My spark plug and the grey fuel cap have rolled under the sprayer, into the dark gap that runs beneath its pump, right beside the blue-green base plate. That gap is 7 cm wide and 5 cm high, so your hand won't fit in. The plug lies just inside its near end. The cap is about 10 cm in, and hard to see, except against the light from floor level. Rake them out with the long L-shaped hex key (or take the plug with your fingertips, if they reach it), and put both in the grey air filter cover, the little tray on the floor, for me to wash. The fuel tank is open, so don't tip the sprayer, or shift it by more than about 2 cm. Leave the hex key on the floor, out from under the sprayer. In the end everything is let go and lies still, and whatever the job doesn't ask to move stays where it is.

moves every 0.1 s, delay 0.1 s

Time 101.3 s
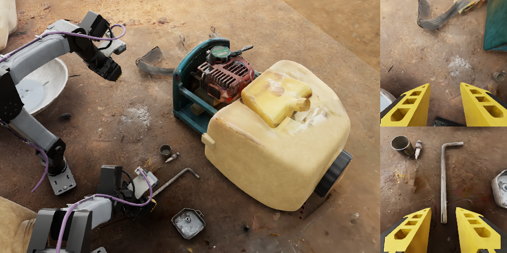C554 R469750357550575543566499425040 L436706450525591532578500437047

R497507495497498502500
R497504497498498502500
R498503498
R499502498
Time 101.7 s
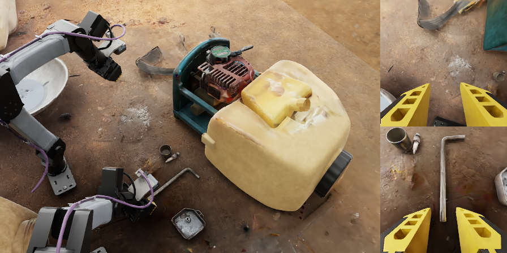C554 R469751357547577543567500426040 L436706450525591532578500437047

R500501498
R501501498
R501501498
hold
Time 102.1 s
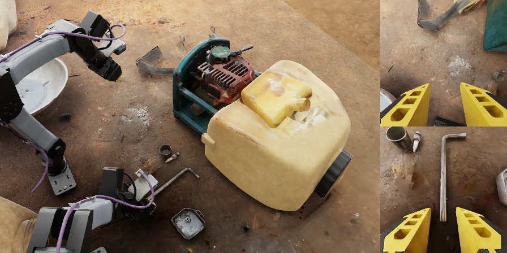C554 R469752357547577543568500426040 L436706450525591532578500437047

hold
R500486499
R500472499
R502454507499496500500
R504441518499492500500
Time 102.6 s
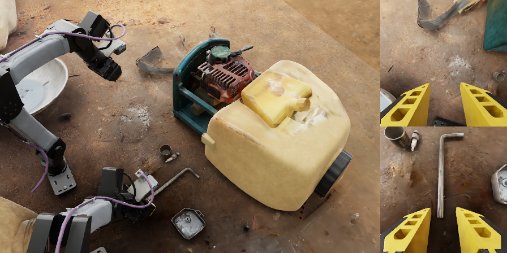C554 R469748356547578542568499427040 L436706450525591532578500437047

R506455526495486501505
R505475527491480502505
R504492529489475503506
R502497533489472503500
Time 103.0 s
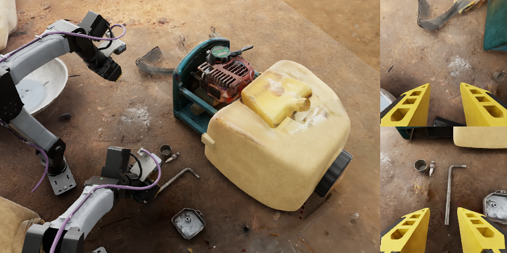C554 R472735364542578546575498434045 L436706450525591532578500437047

R501492539492471503505
R501488544494470503500
R502487544495470503505
R502489542495471504500
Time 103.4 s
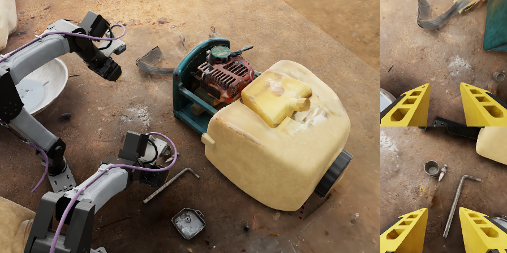C554 R475735375528584546589495455052 L436706450525591532578500437047

R501491540494471504505
R501491538494472504500
R497493526496478503500
R497494520496480503500
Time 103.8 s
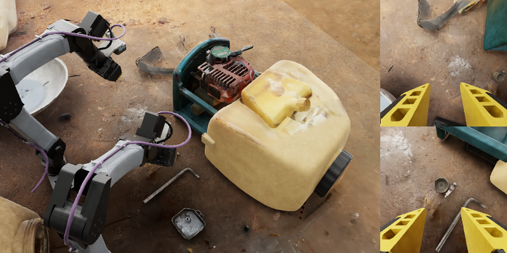C554 R479733389513588546598495481057 L436706450525591532578500437047

R496495517495482504500
R499494521496483504500
R498495517497486504500
R496496512497488504505
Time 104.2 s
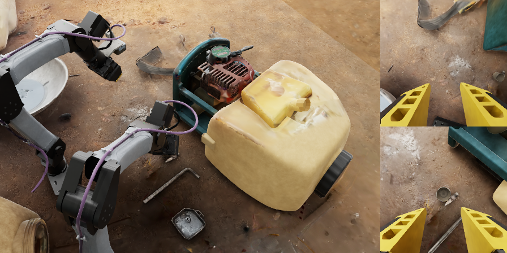C554 R480732394506589545600496494057 L436706450525591532578500437047

R496496510497490503505
R497495511497491503500
R498495510498492503500
R498496510498492503500
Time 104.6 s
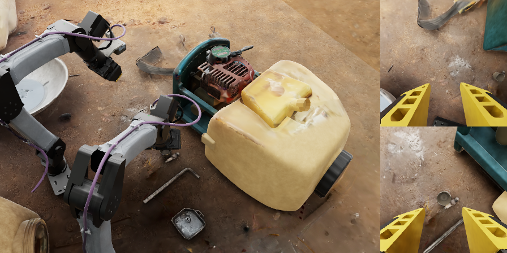C554 R480732398501591542600497503062 L436706450525591532578500437047

R498497509498493504500
R497497508498494504500
R496497505499496503500
R495497503499497503500
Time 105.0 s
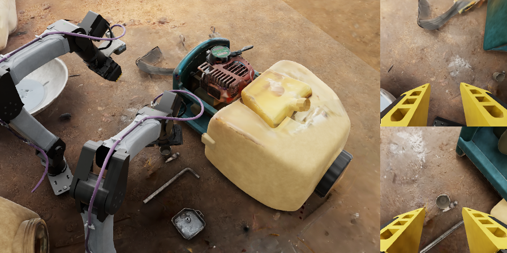C554 R481732400498591541600498509062 L436706450525591532578500437047

R496497502500498503500
R496496503500498503500
R496496504500498503500
R497497503
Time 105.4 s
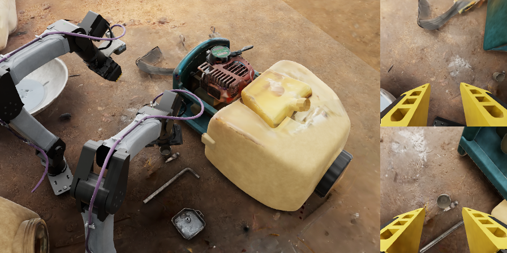C554 R480732400497591540599499510062 L436706450525591532578500437047

R498499501
R498501499
hold
hold
